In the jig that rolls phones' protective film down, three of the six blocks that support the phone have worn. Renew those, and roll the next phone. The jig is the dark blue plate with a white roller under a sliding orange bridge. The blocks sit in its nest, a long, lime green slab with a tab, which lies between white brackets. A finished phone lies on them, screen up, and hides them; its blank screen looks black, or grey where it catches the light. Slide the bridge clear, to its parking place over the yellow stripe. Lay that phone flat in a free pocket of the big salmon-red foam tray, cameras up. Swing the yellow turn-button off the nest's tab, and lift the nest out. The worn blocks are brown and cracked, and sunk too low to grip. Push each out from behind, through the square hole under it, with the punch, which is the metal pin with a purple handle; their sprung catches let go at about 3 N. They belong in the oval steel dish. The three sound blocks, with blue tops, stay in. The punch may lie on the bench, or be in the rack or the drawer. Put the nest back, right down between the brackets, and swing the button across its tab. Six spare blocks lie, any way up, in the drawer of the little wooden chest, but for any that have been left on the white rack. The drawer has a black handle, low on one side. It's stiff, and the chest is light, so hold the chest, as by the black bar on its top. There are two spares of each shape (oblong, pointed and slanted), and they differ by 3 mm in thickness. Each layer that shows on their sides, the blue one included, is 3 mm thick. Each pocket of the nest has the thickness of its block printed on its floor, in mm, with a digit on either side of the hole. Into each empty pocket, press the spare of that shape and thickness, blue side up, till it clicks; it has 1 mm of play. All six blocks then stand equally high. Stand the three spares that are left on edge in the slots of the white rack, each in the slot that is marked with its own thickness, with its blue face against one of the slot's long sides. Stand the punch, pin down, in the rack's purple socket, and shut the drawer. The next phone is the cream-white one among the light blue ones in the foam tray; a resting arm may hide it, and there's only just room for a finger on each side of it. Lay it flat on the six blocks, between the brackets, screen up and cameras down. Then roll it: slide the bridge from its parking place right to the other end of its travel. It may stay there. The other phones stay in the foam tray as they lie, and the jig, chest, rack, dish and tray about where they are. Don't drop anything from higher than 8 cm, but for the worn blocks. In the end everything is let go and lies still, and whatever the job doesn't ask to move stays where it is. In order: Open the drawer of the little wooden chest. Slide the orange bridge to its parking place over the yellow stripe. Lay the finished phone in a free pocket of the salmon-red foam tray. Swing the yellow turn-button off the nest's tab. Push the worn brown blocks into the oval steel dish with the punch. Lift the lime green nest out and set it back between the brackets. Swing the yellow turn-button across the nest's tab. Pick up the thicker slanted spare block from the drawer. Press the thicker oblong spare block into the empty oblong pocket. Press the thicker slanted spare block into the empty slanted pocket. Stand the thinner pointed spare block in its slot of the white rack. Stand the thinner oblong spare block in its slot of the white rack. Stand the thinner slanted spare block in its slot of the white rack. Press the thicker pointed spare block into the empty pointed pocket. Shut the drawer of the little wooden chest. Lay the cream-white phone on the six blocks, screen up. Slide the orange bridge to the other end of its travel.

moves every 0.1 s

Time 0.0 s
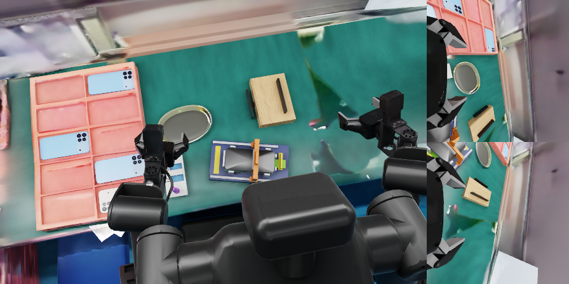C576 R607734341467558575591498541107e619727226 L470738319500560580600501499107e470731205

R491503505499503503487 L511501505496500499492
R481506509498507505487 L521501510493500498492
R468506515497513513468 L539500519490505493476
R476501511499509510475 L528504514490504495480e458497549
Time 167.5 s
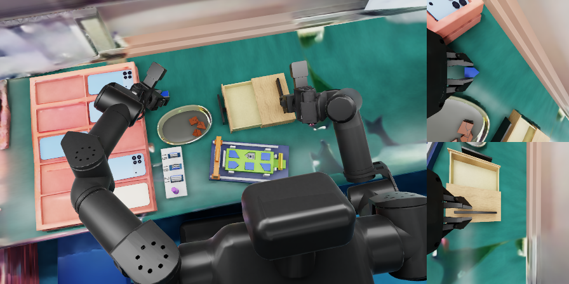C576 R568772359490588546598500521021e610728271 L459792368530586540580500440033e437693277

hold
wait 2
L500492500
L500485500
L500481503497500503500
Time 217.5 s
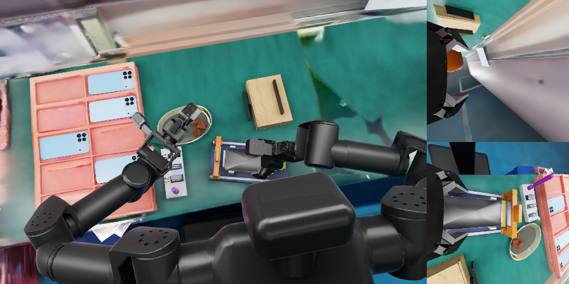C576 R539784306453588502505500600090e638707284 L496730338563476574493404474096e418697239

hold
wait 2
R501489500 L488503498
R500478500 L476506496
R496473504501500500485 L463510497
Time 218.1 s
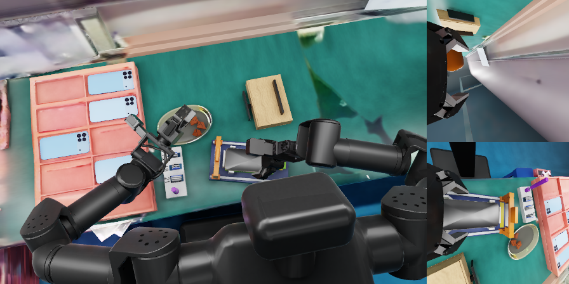C576 R539779305453588501505501600088e637707285 L490731336564475573492404474096e417695237

R491474505501500501485 L460510496
R473476504501500502467 L471508498
R460478505501500501475 L485504500
R446478505501500502462 L495500501
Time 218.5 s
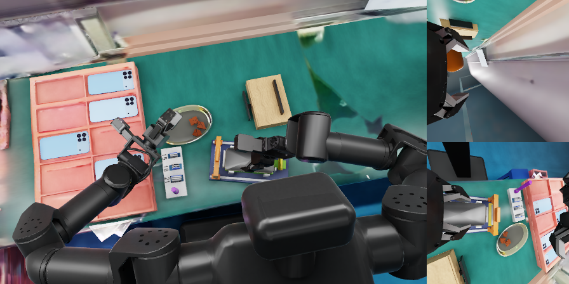C576 R527770306453588502505500600052e627710289 L481733335564476573493404474096e415692236

R440479508501501502474 L497500502
R441480505500500502469 L498500502
R444481505500500502481 L498500502
R461486505501500502489 L499499501
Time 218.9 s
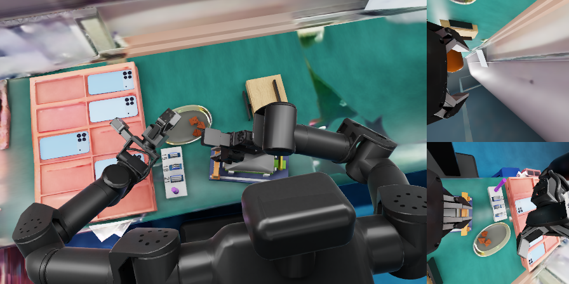C576 R504763307450587502505500600019e605716294 L480734335563476573493404474096e415692235

R474490503
R490496504
R497498502e497496505
R501500503
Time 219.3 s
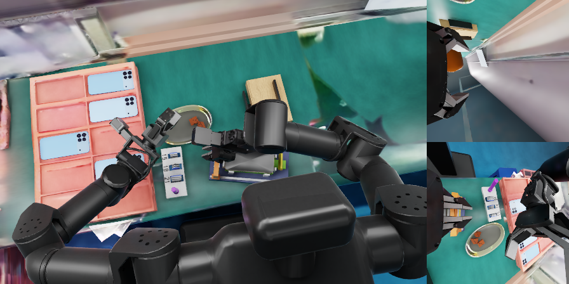C576 R499761307450586503505500600017e600716295 L480733335563476574493404474096e415692235

R502500503
R502500502
R502500501
hold
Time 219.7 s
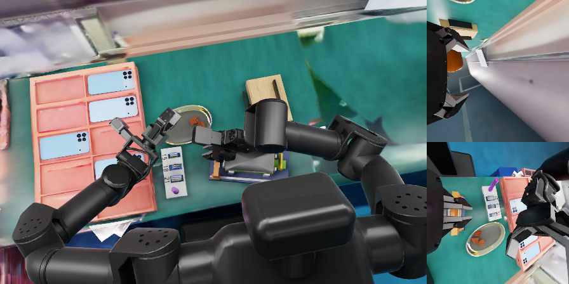C576 R500762308450586503506500600017e600715295 L480733335563476574493404474096e415692235

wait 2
R501509501
R502519502499501499500
R507524501
R509523500
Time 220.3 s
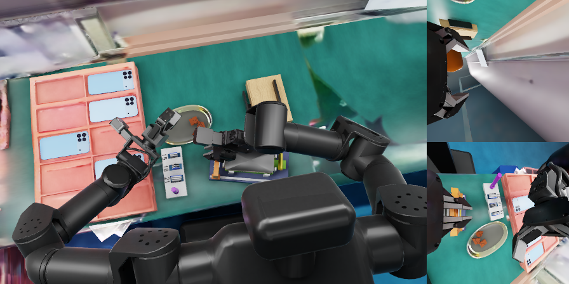C576 R501768309450587503506500600017e603715295 L480733335563476574493404474096e415692235

R518515498e520495501
R524506496e525492502
R530501499
R534502498
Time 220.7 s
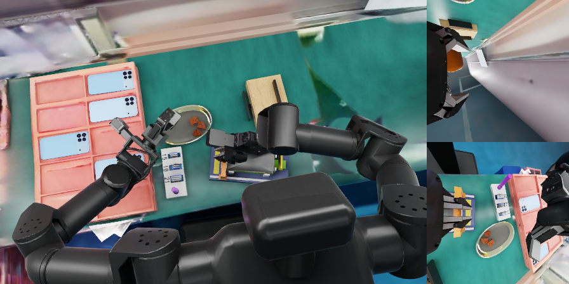C576 R511769308450586503506500600017e614712295 L480733335563476574493404474096e415692235

R537503496
R538504496
R538503496
R538503495
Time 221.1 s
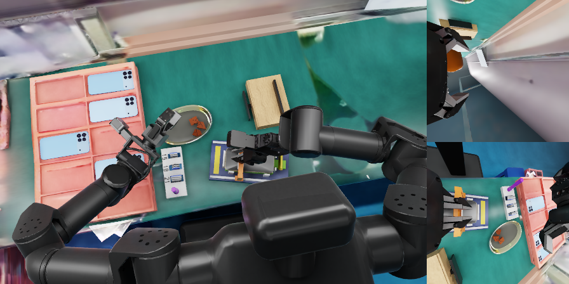C576 R525769308450586503506500600017e628708292 L480733335563476574493404474096e415692235

R538503495
R538504495
R538504495
R538504495
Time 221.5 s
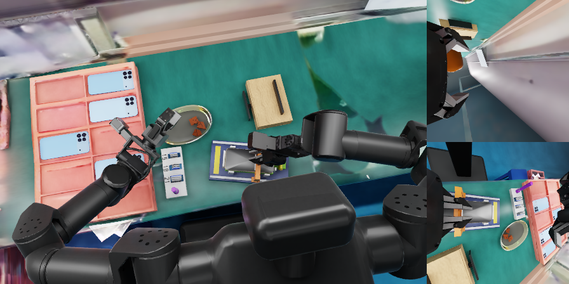C576 R539769307449586503506500600017e641700287 L480733335563476574493404474096e415692235

R531504495
R525504496
R518504496
R514504496
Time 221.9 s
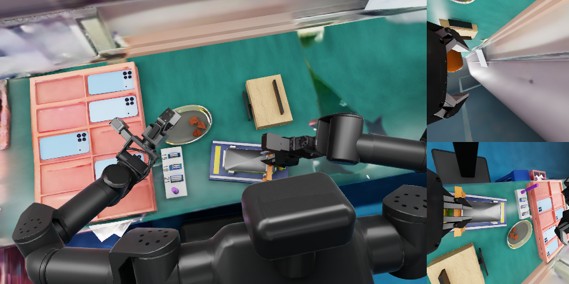C576 R547769306450586503506500600017e649695283 L480733335563476574493404474096e415692235

R509504497
R505504497
R503504497
R503504497
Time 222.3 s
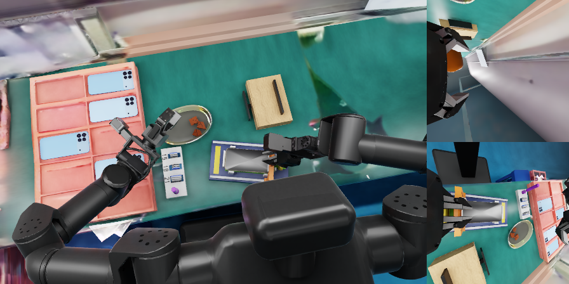C576 R548769306450586503506500600017e650694283 L480733335563476574493404474096e415692235

R503504497
R503504497
R503503498
R502502499
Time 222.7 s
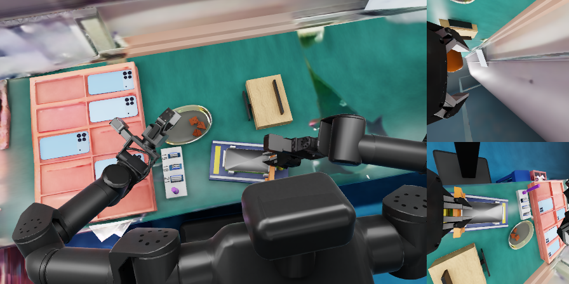C576 R549770306450587503506500600017e650694283 L480733335563476574493404474096e415692235

R502501500
R502501500
R499491500
R495482500
R493478503501500500505
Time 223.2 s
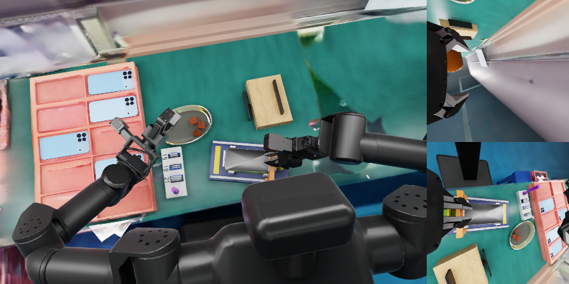C576 R549767305452588502507502600018e649694283 L480733335563476574493404474096e415692235

R489476505502500502505
R494481507502500502523
R499486509502499502521
R507490512501499501534
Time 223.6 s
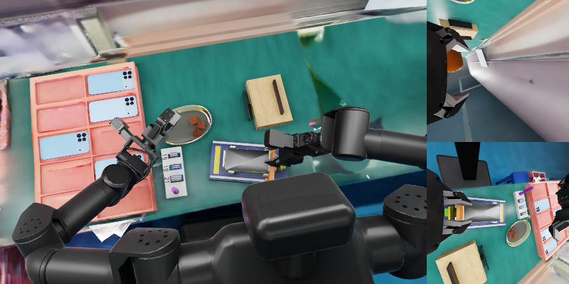C576 R549761307451587502507501600042e650692284 L480733335563476574493404474096e415692235

R511490515501500501524
R515492518501500501535
R517492520501500501525
R520493521501500501536
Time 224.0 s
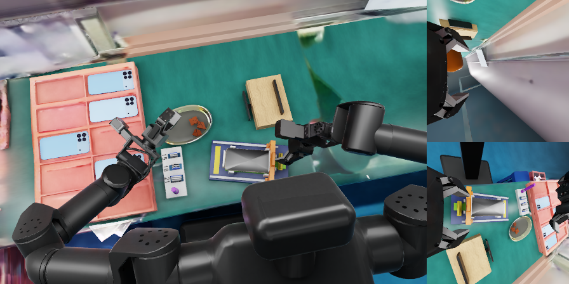C576 R557759313451587502506502600083e654686282 L480733335563476574493404474096e415692235

R521493521502500501525
R518493518502501500519
R513493515501500501508
R504494510
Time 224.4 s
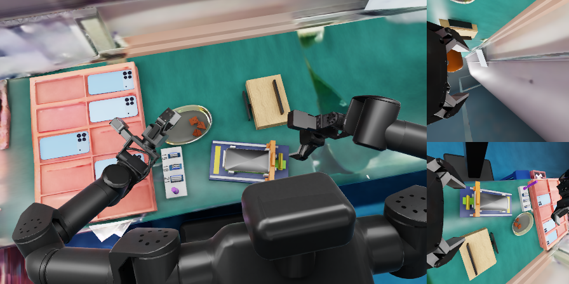C576 R564758319451587502507501600106e658681280 L480733335563476574493404474096e415692235

R500496506
R496496502
R496496502
R496496502
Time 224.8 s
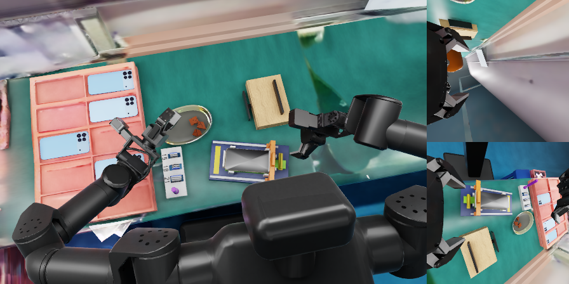C576 R564758319451587503507501600106e658680279 L480733335563476574493404474096e415692235

R497497501
R498498501
R498499500
hold
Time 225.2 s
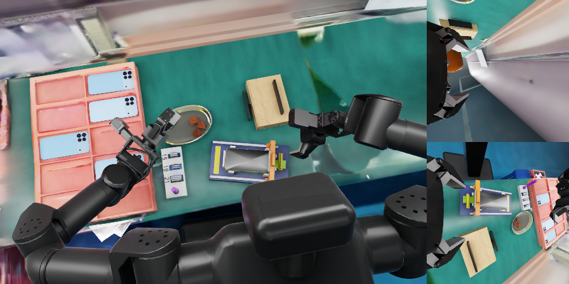C576 R564757320450587503507500600106e658680279 L480733335563476574493404474096e415692235

hold
hold
hold
hold
